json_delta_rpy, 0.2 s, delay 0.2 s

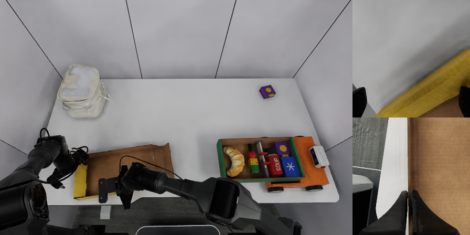R 156 218 41, -2 40 -92, 99 15 5, 3. L 217 402 53, -13 11 -99, 84 -52 -16, 99. Camera 10 19 856, 49 -1 -87, -1 -100 0

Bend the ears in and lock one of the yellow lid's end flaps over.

{"right": {"position": {"x": 0.3, "y": 0.2, "z": -0.2}, "rotation": {"roll": 0.0, "pitch": 0.1, "yaw": 0.0}, "grip": 0.00}, "left": {"position": {"x": 1.9, "y": 5.4, "z": -2.6}, "rotation": {"roll": -1.9, "pitch": -2.0, "yaw": -8.3}, "grip": 1.00}}
